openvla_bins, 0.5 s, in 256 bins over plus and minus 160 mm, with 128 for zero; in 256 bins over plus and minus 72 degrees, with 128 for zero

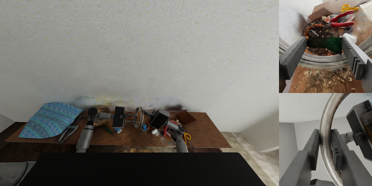R 18 133 574, -90 -43 5, -33 76 56, 13. L -35 211 652, 94 17 31, 0 87 -49, 42. Base. Camera 753, 0 -77 -64

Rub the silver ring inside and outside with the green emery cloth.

128 128 128 128 128 128 0 131 144 109 78 119 112 100 128 128 128
